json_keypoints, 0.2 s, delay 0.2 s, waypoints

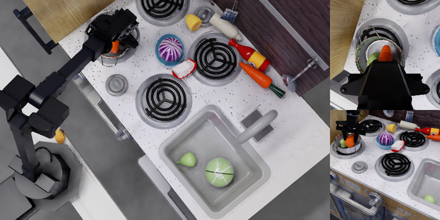R 314 152 59, -9 19 -98, 44 -87 -21, 27. Camera 191 -192 1027, 11 14 -98, 79 -61 0
{"arm": {"points": [324.6, 130.3, 175.9, 303.3, 172.9, 63.4, 323.8, 132.1, 53.7]}}

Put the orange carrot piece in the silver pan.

{"arm": {"points": [323.6, 132.8, 168.9, 307.8, 162.1, 53.1, 316.8, 144.6, 49.2]}}
